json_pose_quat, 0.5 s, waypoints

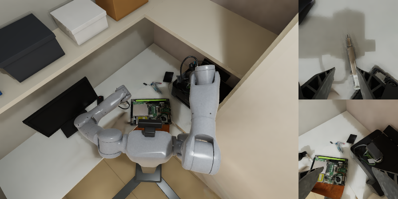R 354 -189 544, 56 10 -82, 18 -98 0, 82. L 428 235 73, 23 19 -95, 67 -74 1, 36. Camera -196 -3 1317, 47 2 -88, 4 -100 0
{"right": {"position": [0.354, -0.189, 0.544], "rotation": [0.027, -0.951, -0.085, -0.297], "gripper": 0.082}, "left": {"position": [0.428, 0.235, 0.073], "rotation": [0.049, -0.921, -0.359, -0.144], "gripper": 0.036}}

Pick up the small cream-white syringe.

{"left": {"position": [0.442, 0.228, 0.042], "rotation": [0.080, -0.880, -0.441, -0.156]}}
